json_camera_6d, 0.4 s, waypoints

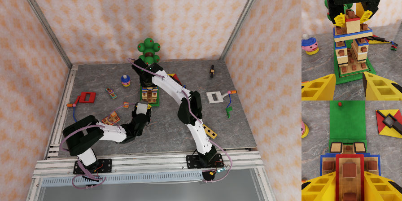R -7 -104 997, 4 5 100, 100 -4 -4, 31. L -37 31 955, 18 -69 70, 98 16 -9, 37. Camera 956, 0 -52 -85
{"right": {"position": [-0.007, -0.104, 0.997], "rotation": [-0.038, -0.998, 0.047, 0.998, -0.040, -0.040], "gripper": 0.031}, "left": {"position": [-0.037, 0.031, 0.955], "rotation": [0.050, -0.700, -0.712, 0.982, 0.165, -0.092], "gripper": 0.037}}

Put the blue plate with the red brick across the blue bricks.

{"right": {"position": [-0.011, -0.112, 0.994], "rotation": [-0.019, -1.000, 0.016, 1.000, -0.019, 0.010], "gripper": 0.000}, "left": {"position": [-0.037, 0.031, 0.955], "rotation": [0.050, -0.700, -0.712, 0.982, 0.165, -0.093], "gripper": 0.036}}
